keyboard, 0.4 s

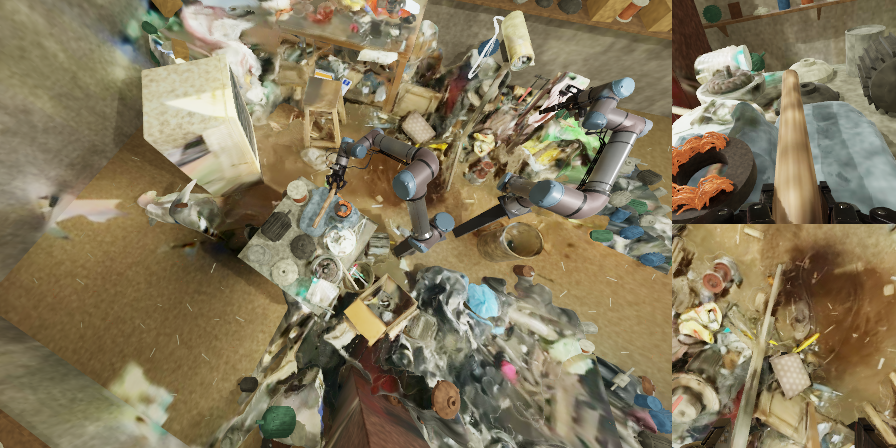R 1118 1023 932, -14 88 45, -95 1 -31, 88. L -16 1316 590, -28 52 -80, -88 18 43, 35. Camera 1449, 0 96 28, 100 0 0

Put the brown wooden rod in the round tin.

L> d85 r27 s69 i5 q10 j4 x35
